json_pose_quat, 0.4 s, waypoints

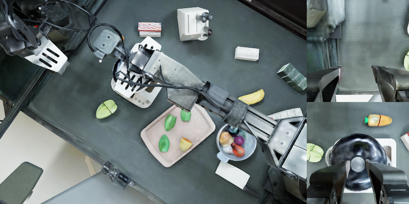R -18 148 133, 0 39 -92, 100 0 0, 25. L -121 336 141, -2 -1 -100, 0 -100 1, 43. Camera -108 8 731, 8 6 -99, 54 -84 -1
{"right": {"position": [-0.018, 0.148, 0.133], "rotation": [0.141, -0.691, -0.694, -0.143], "gripper": 0.025}, "left": {"position": [-0.121, 0.336, 0.141], "rotation": [0.005, 1.000, 0.000, -0.008], "gripper": 0.043}}

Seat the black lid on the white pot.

{"right": {"position": [-0.016, 0.146, 0.123], "rotation": [0.137, -0.692, -0.695, -0.139], "gripper": 0.013}}
